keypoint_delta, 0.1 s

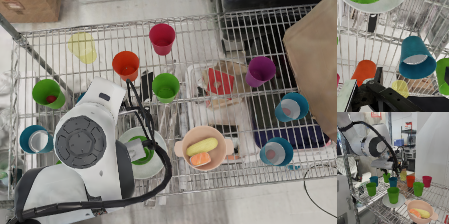R -168 726 191, -15 92 37, -93 -1 -36, 89. Camera 855, 0 97 26, 100 0 0

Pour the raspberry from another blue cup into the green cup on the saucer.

R484505524508505486506506491
